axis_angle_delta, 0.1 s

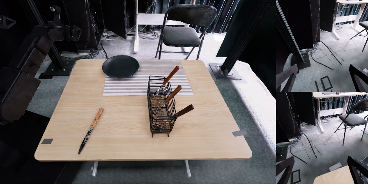R 561 -213 198, 94 3 -33, 3 -100 -2, 99. L 554 223 186, 94 -1 -35, -1 -100 2, 99. Base. Camera -24 -758 534, 64 20 -74, 31 -95 2

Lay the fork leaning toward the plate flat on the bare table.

right position: 0.0 0.0 0.0
base: 0.9 0.0 0.9
